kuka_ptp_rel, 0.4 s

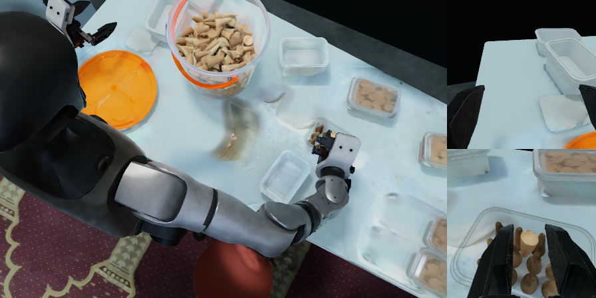R joints -18 -68 59 47 94 -30 36, 287 -374 51, 89 15 -44, 17 -99 -1, 25. L joints 2 12 26 -25 -6 33 -38, 300 215 107, 92 -25 -29, -25 -97 4, 82. Camera -7 -249 828, 20 10 -97, 44 -90 -1

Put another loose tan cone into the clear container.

R: PTP_REL {A1 -1.42, A2 -4.23, A3 0.40, A4 -3.19, A5 -1.45, A6 1.17, A7 0.49}
